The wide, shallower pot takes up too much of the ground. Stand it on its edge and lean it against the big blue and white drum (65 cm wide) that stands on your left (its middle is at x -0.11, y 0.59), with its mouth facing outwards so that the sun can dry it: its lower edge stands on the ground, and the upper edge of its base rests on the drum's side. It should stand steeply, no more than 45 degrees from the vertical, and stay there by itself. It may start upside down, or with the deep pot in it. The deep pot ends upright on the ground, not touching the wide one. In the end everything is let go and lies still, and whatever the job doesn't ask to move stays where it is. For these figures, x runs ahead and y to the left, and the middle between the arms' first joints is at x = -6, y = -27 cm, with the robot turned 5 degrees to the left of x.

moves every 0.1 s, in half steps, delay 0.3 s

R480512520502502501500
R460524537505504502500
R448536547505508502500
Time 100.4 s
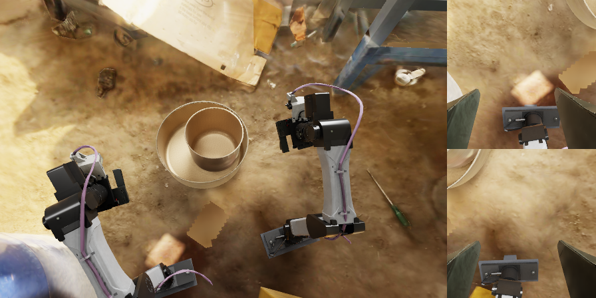C566 R557686345488588546596500526087 L410684296487588546596499530087

R446544548502512501493
R448544549502514501493
R449544550504514502495
R452542549504516502495
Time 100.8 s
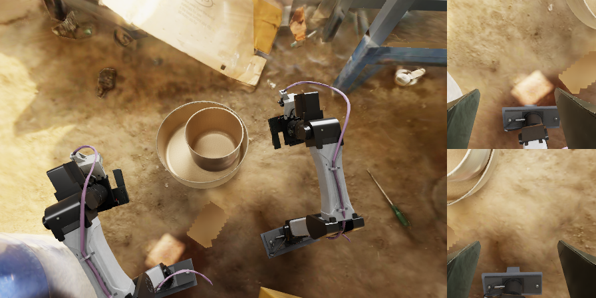C566 R549690352486585551596500527085 L410684296487588546596499530087

R451544551504516502500
R451544551504516500500
R451546551504514500500
R451546551504514500500
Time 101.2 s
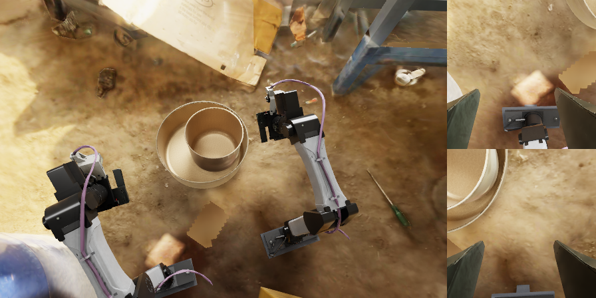C566 R539696361486582555597501523076 L410684296487588546596499530087

R455544548504514500500
R456550546503514499492
R457556547503514499492
R465552539503512499500
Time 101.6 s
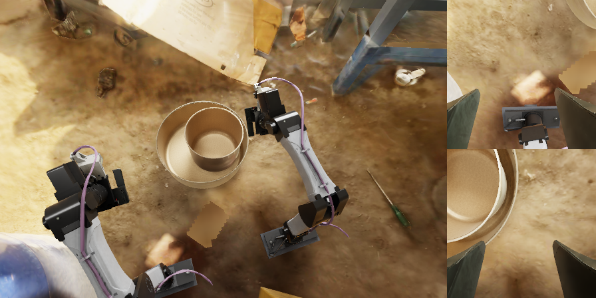C566 R530702370488580559598501519076 L410684296487588546596499530087

R471556535503510499500
R475552532503510499500
R476552529501508498500
R483542519499508497500
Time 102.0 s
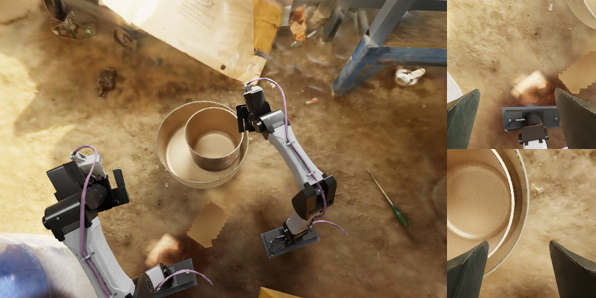C566 R522710377489578562599502515069 L410684296487588546596499530087

R492540512499506497500
R498536510
R499538506
R500538504
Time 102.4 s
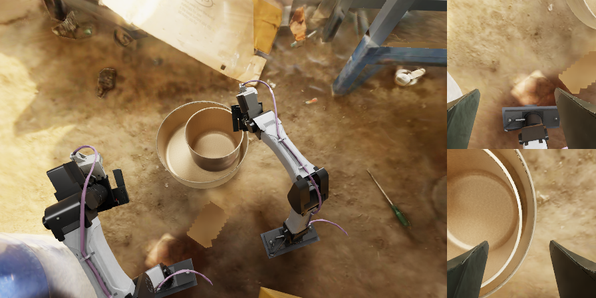C566 R519716381491577563599502512069 L410684296487588546596499530087

R500534504
R500532504
R500530504
R500532504
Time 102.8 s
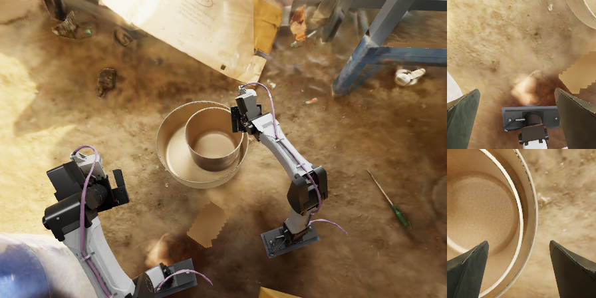C566 R519719382491577564599502512069 L410684296487588546596499530087

R500528504
R501522503
R501518503
R501514503
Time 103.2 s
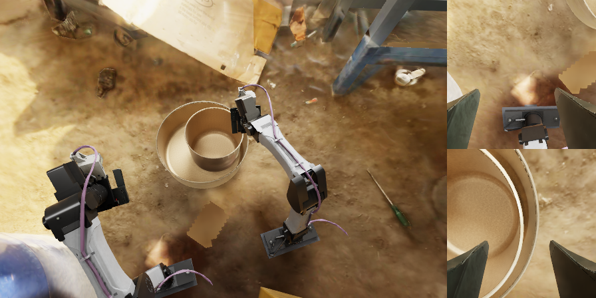C566 R518722382491577564599502512069 L410684296487588546596499530087

R501514503
R501514503
R501514503
R502514501
R502512501
R500508500
hold
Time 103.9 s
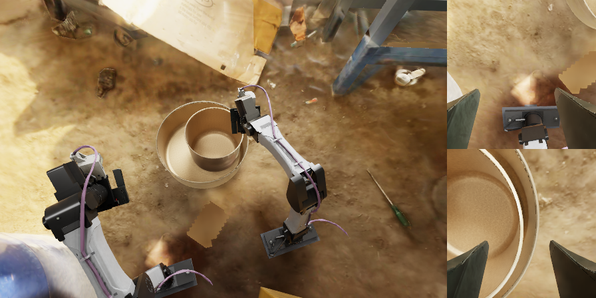C566 R519723382492577563599501511069 L410684296487588546596499530087

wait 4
R501524507500500500491
R505544513498498499491
R507562514496498498487
R503566512495496498491
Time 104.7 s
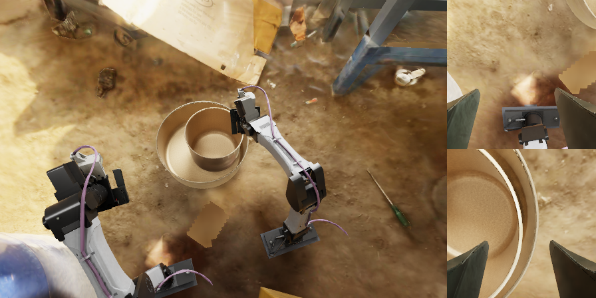C566 R518724383492576564599501511065 L410684296487588546596499530087

R505564513496496500487
R507558514497496501491
R508536508497496501466
R505514502497496501471
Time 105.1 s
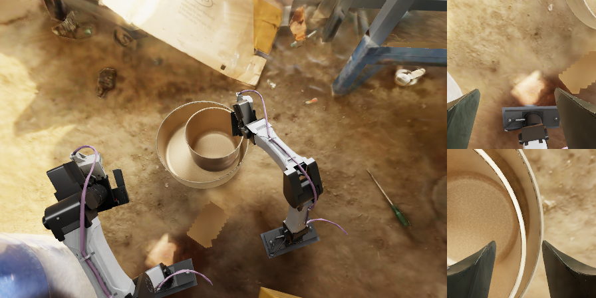C566 R517735385492577563599501511048 L410684296487588546596499530087

R503496503499496502471
R502490505501496503486
R501486507501496503494
R500480509503496503494
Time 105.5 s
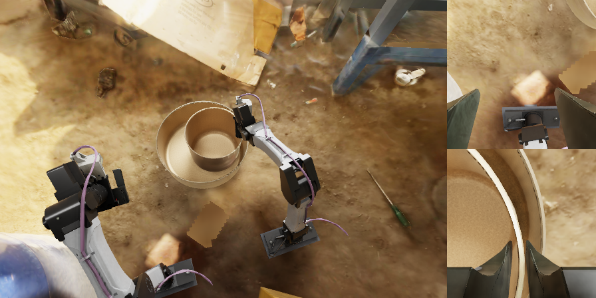C566 R518740386493578563599501510007 L410684296487588546596499530087

R495450511506496507494
R492420514509496510494
R488390517513496515494
R486384522517496516494
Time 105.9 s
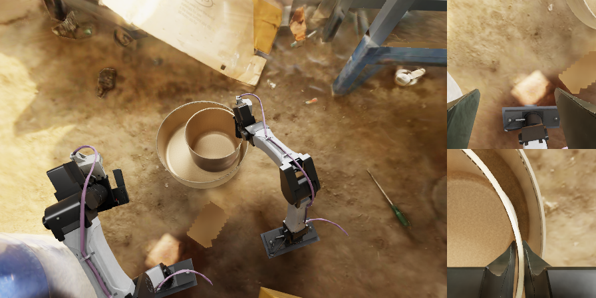C566 R518740386493578563599501510007 L410684296487588546596499530087

R483362523521496518494
R482338525524498519494
R481344529527498523494
R476358533531498525494
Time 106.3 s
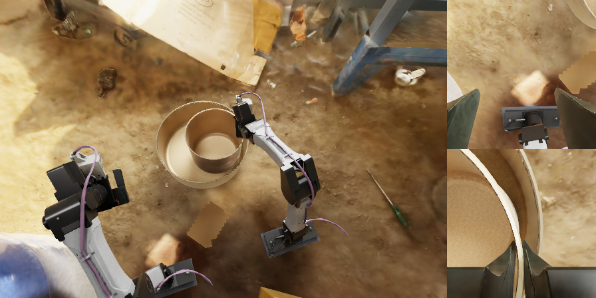C566 R519738384495580559599499511007 L410684296487588546596499530087

R477342527530500526494
R478346525528500526494
R477350527530500526494
R477354527529500528494
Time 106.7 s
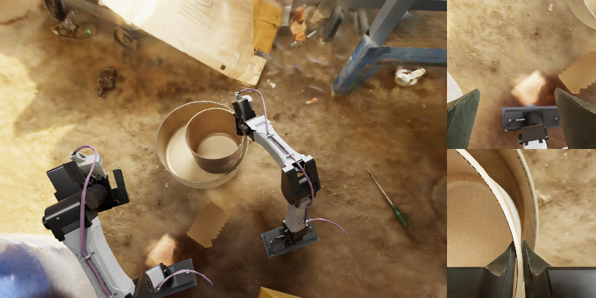C566 R519734384496581558599497511008 L410684296487588546596499530087

R480336520525500527494
R480338520526500525494
R477352527529500528494
R479346523525500527494
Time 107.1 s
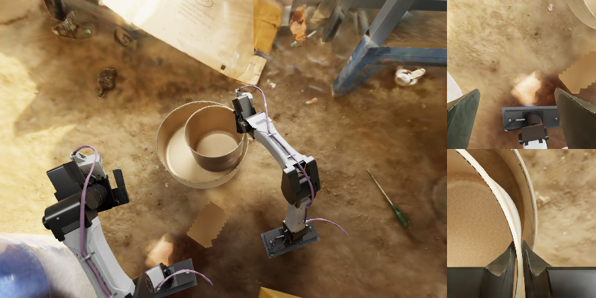C566 R519728384496581558599497511008 L410684296487588546596499530087

R482360516520500524494
R479350522522500525494
R478346521522500525494
R484342512518500523494
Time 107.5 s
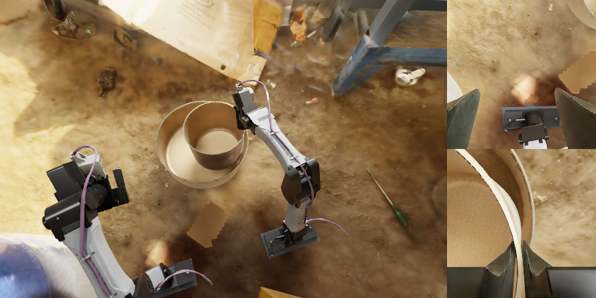C566 R519719385495581559599497512008 L410684296487588546596499530087

R484340512520500524494
R483366514520500524494
R511390505522504525494
R542410495519508522494
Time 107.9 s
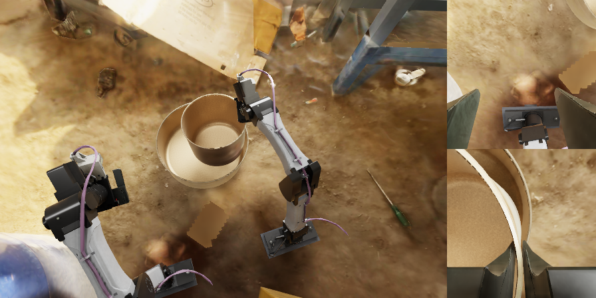C566 R519705385495580560599497512008 L410684296487588546596499530087

R569414483517512521494
R563402477519510522494
R563388476525508522494
R562388473527508523494
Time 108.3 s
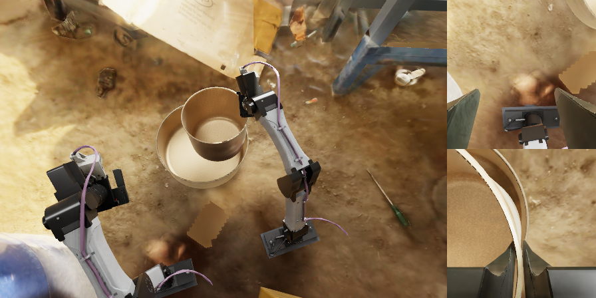C566 R524703387498581559600497507008 L410684296487588546596499530087

R573402469523510521494
R553412475522506521494
R551418479522506521494
R554420478522506519494
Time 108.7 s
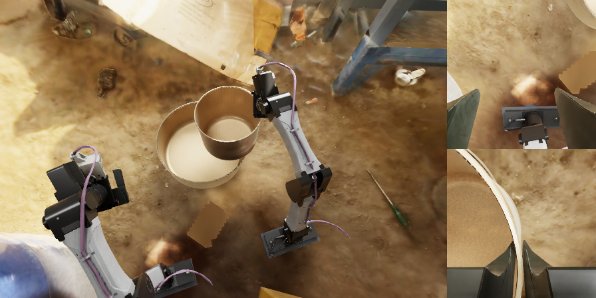C566 R537699384502579561600498499008 L410684296487588546596499530087

R566420475522508519494
R546416479524504519494
R546414481525504518494
R546416479525504518494
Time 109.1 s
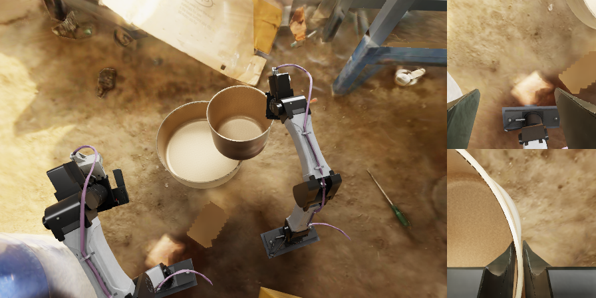C566 R550700382507580560600497492008 L410684296487588546596499530087

R562422475523506517494
R544422480526504516494
R543420482526504516494
R546422481526506516494
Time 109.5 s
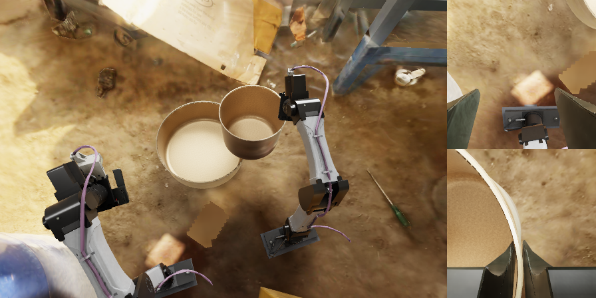C566 R561699380511580560599497486008 L410684296487588546596499530087

R558422478524508515494
R541424481525504513494
R541424481526504511494
R544426480526504511494
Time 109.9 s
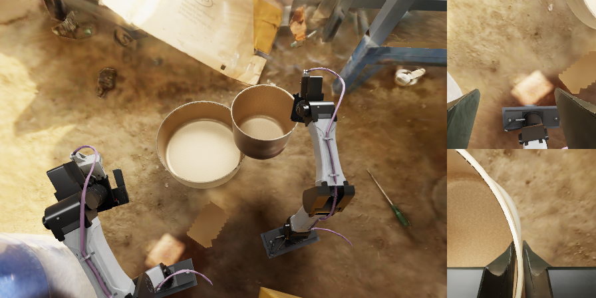C566 R573699379515579559598498478008 L410684296487588546596499530087

R557424479527506512494
R540422483528504510494
R539430487526504510494 L505516522502498501500
R541440487525502509494 L513532545506496501500
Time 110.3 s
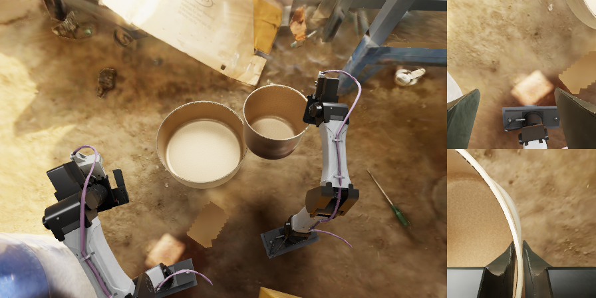C566 R585699377519580557596497471008 L410684296487588546596499530087

R553448489524504511494 L520546559506494501500
R541448492523504508494 L518534539504492500500
R540452494523504508494 L517530536504490500494
R543462497522504510494 L515534546508488501494
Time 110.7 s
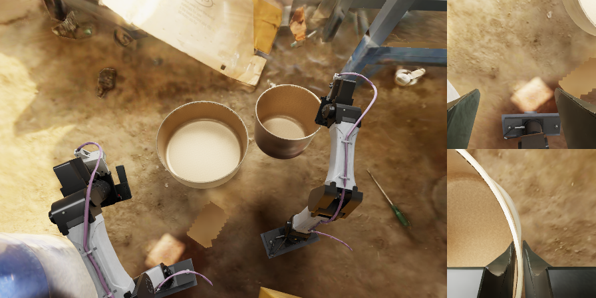C566 R596700374523579556594498465008 L411689303486586549596499529087

R554472498520506509494 L520542555508488501500
R544470500518504508494 L518534539504490500500
R543478502518504508494 L515536540504488500500
R547486503518502508494 L514542552506488501500
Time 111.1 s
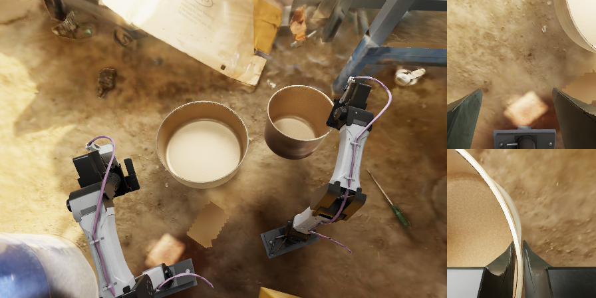C566 R607701372528578556591498458008 L414695312484584552595499531082

R558488502518506508494 L517554560504488500500
R540480503518504508494 L513546541500490500500
R540484504519502506494 L513544541500490500493
R542488508521502507494 L513542550506488501493
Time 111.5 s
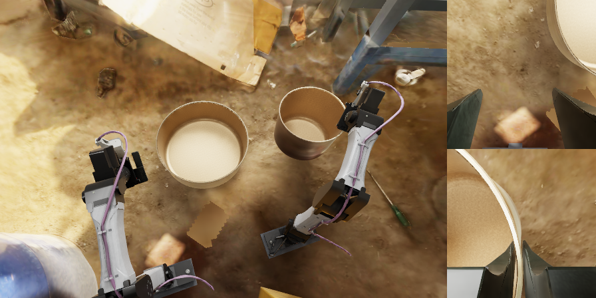C566 R618704370532578554588497452008 L417701321482581556594498534082

R554494506521506507494 L519550561508488501500
R540488504518504508494 L515546540500490500500
R535492505517502505494 L513546541500490500500
R535494509520502504494 L512546551505490502500
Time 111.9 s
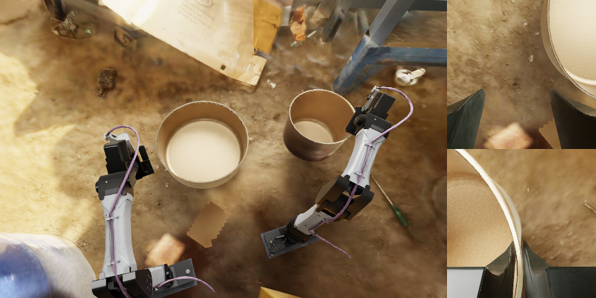C566 R629709369535577552585497447008 L419707330479578558593497537075

R546500510520504504494 L518554563507490503500
R531488509519502506494 L514546537500492500500
R526494510517500505494 L511550535500490500493
R525496513520500504494 L509550543505490502493
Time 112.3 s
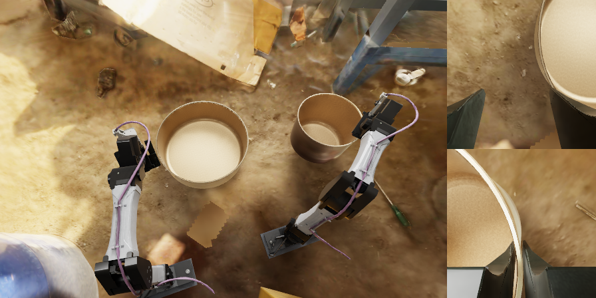C566 R637716367539577550581497442008 L422714339477576561592497540075

R526498516523500503494 L514556548505490502500
R526508511520500504494 L515572544500492500500
R521514512517500505494 L513574545502490501500
R513506515519498506494 L510566537502492501500
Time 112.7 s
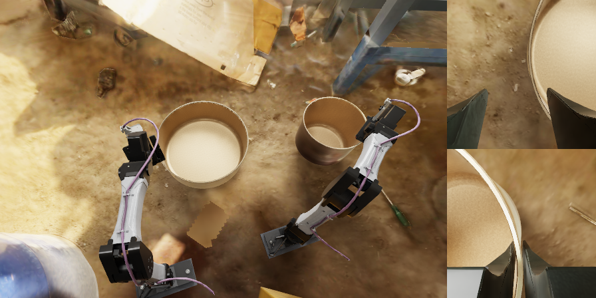C566 R644722366541577549579497439008 L424721347474574562591496542068

R503494517517496505494 L506568520499494502500
R499480517518496504494 L501566512
R496482520516494503494 L499562506
R495484517515496505494 L501554503
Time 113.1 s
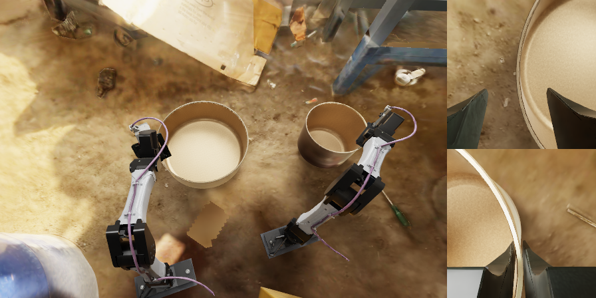C566 R648730365541578547577497437008 L425731354472572563589495545068

R492492512512496503494 L503536499
R493498510509496504494 L503520499
R492502508506496505494 L503512499
R491504505506496505494 L502510501
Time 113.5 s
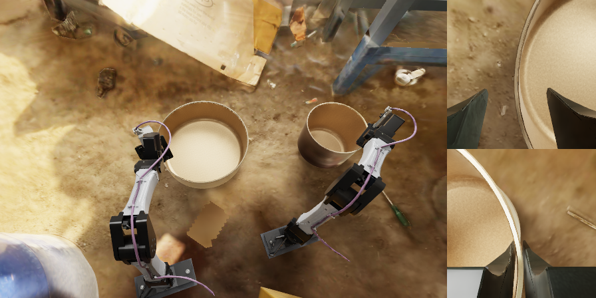C566 R648731365542577548577497437008 L425739355472573562589496545068

R492508503504496506494 L503510499
R490512502502496505494 L503510499
R488512503502496505494 L503510499
R485514504501496507494 L503510499
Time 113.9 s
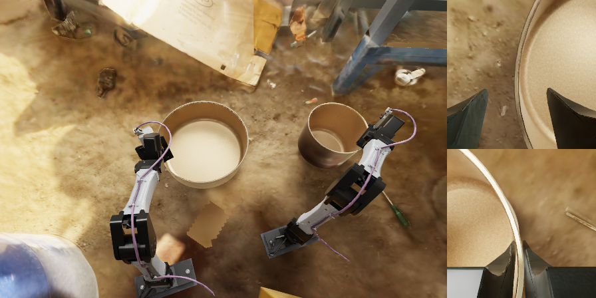C566 R649732365543576548577497436008 L425739355472573563589496545068

R482512507501498507494 L503510499
R483510508501498507494 L503510499
R482510507501496507494 L503508499
R483510508501496507494 L502506501
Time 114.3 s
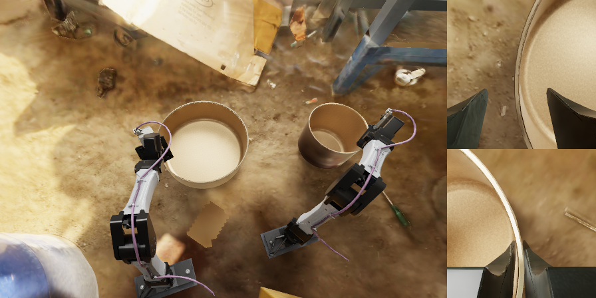C566 R649732365543576548577497436008 L425739355471573563589496546068

R482510507501496507494 L500502500
R482510507501496507494
R482510507501496507494
R483510508501496507494
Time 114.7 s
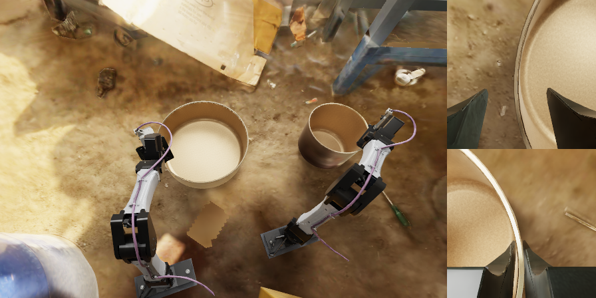C566 R650732365544576548576497436008 L425740355471573562589496546068

R482510507501496507494
R483510508501496507494
R483510508501496507494
R483510508501496507494
R483510508501496507494
R483510508501496507494
R485504509502496505514 L496522505500500500490
R486500507503496503513 L491542511500502500490
R489472506505496502529 L489562510496502500487
R497440503508496497519 L486570507493502501492
R500414500509498495520 L487564510496502500487
R510386498511500490510 L488560512497502501491
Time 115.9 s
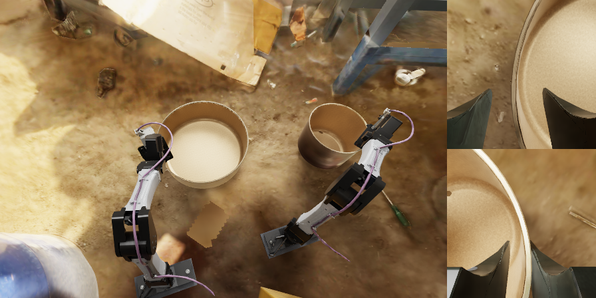C566 R647734365541577548577499436028 L425745357471572563589496546055

R514356498515500485514 L489536506497502501466
R516338494517500481509 L489516500497502501471
R519356497518500479505 L489500500499502502484
R524378500519500478500 L492500499
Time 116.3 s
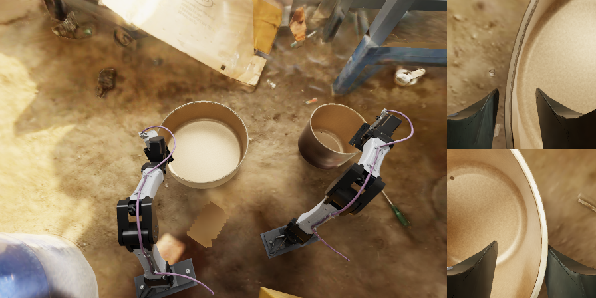C566 R643732363535582545578501437052 L425755359471573562589496546030

R514382489515500481506 L494498499500504500485
R506372476512500483506 L495498502500504500485
R509362480514500482500 L497498501501504498493
R511346481519500478505 L499494502501502498493
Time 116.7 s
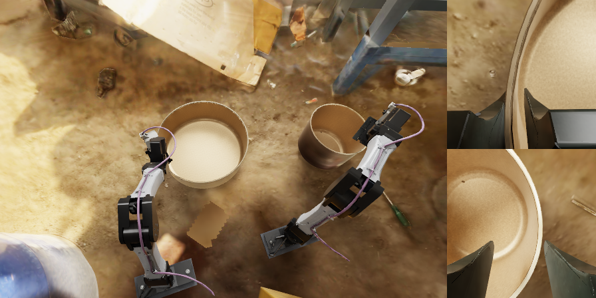C566 R642722363535581547578502438059 L423755359469572562588498547008

R505344474516500479505 L498488504502502496493
R504358471515500481500 L498486504
R510392483515502481500 L497456507503502503493
R514428489512502483500 L496426509505500509493
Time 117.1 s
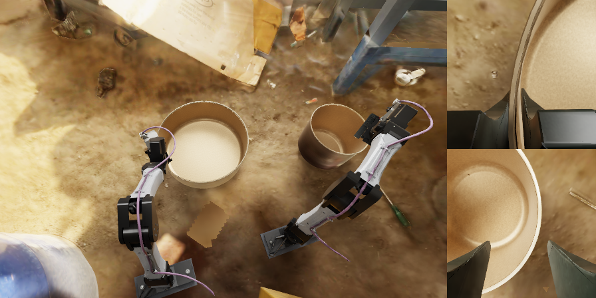C566 R639711360534582546578502438067 L423755359470572562589498546008

R513454490506502487500 L492396512507500514493
R516460489505502489500 L486390516512498516493
R518458488506502487500 L476368514512498523493
R518458488506502487500 L470348509509496528493
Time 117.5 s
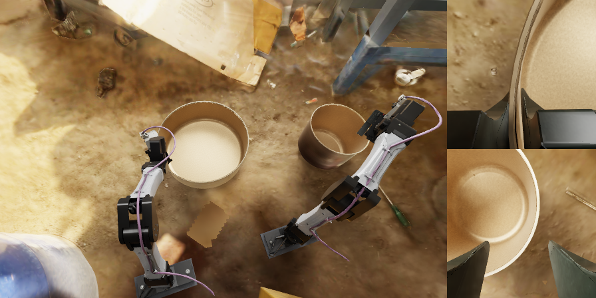C566 R639705359536580548578502438067 L425754358471574560589499545008

R518458488506504487500 L469358510513498525493
R518458488506504487500 L466350511516498529493
R518458488506502487500 L469364510515496524493
R518458488506502487500 L463348503514494528493
